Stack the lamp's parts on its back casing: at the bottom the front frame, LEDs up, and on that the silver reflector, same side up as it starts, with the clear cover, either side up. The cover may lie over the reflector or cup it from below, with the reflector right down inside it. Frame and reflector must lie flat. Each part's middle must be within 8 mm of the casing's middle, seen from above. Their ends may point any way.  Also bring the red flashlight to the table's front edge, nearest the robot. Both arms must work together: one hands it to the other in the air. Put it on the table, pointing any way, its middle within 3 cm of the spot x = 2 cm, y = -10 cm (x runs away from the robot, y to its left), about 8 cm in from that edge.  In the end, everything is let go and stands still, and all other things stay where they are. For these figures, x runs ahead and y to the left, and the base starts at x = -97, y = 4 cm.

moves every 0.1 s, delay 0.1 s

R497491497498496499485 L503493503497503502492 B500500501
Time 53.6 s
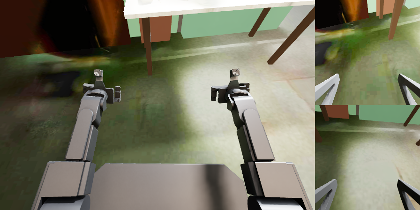C559 R577627351509553584599483500099e584605233 L442628350494554584599511500099e433605234

R492480494497492498485 L504484507496507503492
R490461491497487496492 L508464517496512505500
R487453487495483494500 L506449523495514507500
R485447487497482493500 L508443526497515508500
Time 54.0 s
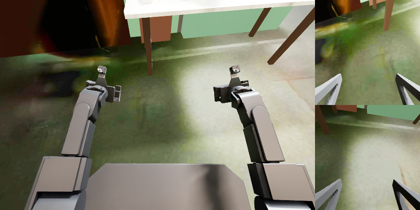C559 R573620346498563578597481517084e590603234 L445624352503566575598515484091e429603240

R484446488497482494500 L509448523496515508500
R483444490497482494500 L510453520494515507500
R485442492498482494500 L509453521494515508500
R484445490497482494500 L508453522494515508500
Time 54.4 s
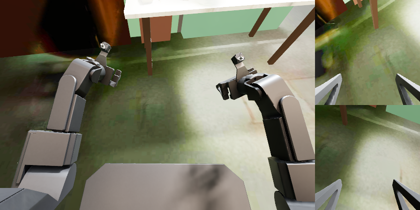C559 R568605340486571568589480540084e599598238 L450609357511575566591519463091e423596254

R485448489496482493500 L506458521492514507500
R484449488497482494500 L504463520491513508500
R485449489497483494500e536461535 L505463520491513508500
R484452487496482494500e550441538 L506463519491514507500e484452545
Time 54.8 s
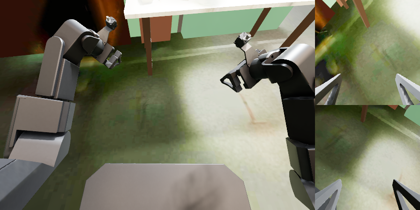C559 R560585334472580553574483565084e612585251 L455591364517585549576521438091e418581275

R489453486496481490500 L505463520491513507500e474437545
R489455485495482490500 L497465519491513511500
R485457485495482492500e535415535 L498465519490513511500
R487458484495482492500 L500466519490512511500e489409538
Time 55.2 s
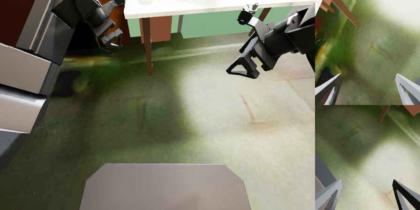C559 R555567328467587536553486584084e627557266 L461576370520593532558515420091e412556292

R490459484494483491500 L497466520490512512500
R488463485495484493500e507428521 L493473517493508509500
R493466489496486493500 L493483514495503506500
R497476491496490494500 L501492506495503503500e511467510
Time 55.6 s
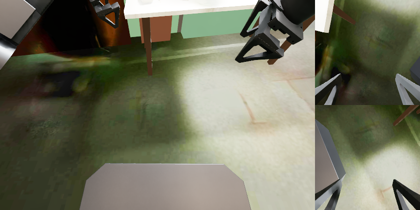C559 R549550321467592520530490595084e632530275 L461563375514597520544512411091e413529302

R496479495496492496500e497456508 L500499505499514506500e511472508
R495481493495491496500 L497495505503523506500
R498481497498494496500 L497495505503519504500
R496485497497495498500 L497499504503515503500
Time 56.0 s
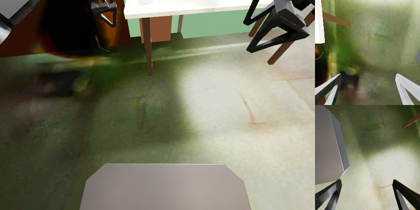C559 R547542319470595511519495598084e631514278 L462564376512598517518514403091e416520305

R496490497498495498500e495473502 L498499503502511502500e507478503
R496491498499496498500e495475502 L499496503502513503500e509474504
R496492497498496498500 L493492504503515506500
R495494498498496498500 L498494504502513503500
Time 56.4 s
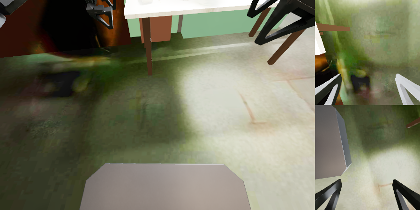C559 R547538317471596506513497599084e630505278 L461564376511598517495517402091e419515307

R494494498499496499500 L501498502502512502500
R494493497499496499500e494475500 L503495503502513500500
R496492497499497499500e494471498 L504496502502513499500e506494502
R499494500500498497500 L509497501500509496500e504486501
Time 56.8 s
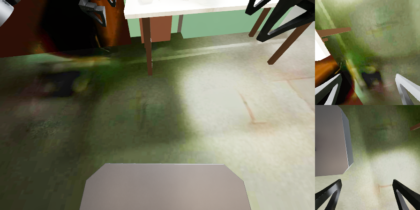C559 R546535316473596504509499600084e628501279 L461564377513598517477519405091e423512308

R498499500 L500496499503526506500
R497502499e496484499 L504488501507543508500
R497501498e496480497 L508487496507558511500e513430491
L496492490508565518500e508441489
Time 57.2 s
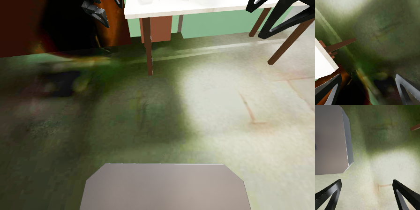C559 R546535316473596503508499600084e627495278 L464563381517596522440528425091e425501307

L490502482503560518500e497463488
R498501500e496482497 L488509484502549515500
R497501500e494477495 L494505491503546511500
R502499501 L495503492503546511500
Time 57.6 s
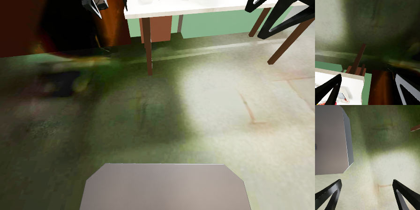C559 R545535316473596503508500600084e627492278 L463563378513597519402515489091e426489304

L494496497505545510500e482506494
L492496498505544509500e481512496
Re496483495 L499500498501523500500
Re496484495 L493509500
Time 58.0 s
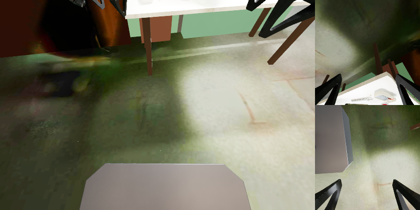C559 R545535316473596503507499600084e626488277 L463561377511598519416499553091e422489303

R502499501 L495506499
R499500500 L496504499
L496503499
L497503500
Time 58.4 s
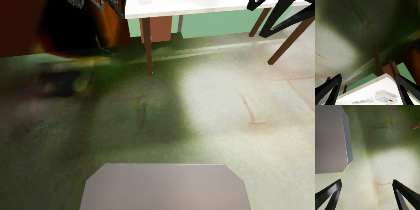C559 R545535316474596503508499600084e625485276 L462562377511598518416499554091e421490303

L498503500
hold
hold
hold
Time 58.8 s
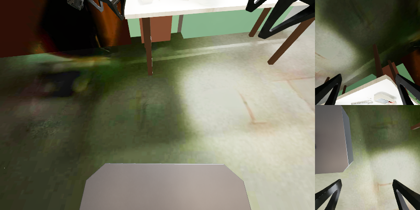C559 R545535316473596503508499600084e625485276 L461562377511598518416499554091e421491303

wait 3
B504498502
B509496503
B513494503
B517492503
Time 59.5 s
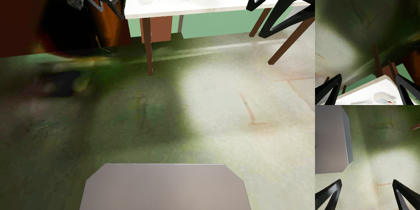C559 R545535317473596503507499600084e625485277 L461563378511598518415500553091e421491304

B518491503
B518491504
B518491504
B518491504
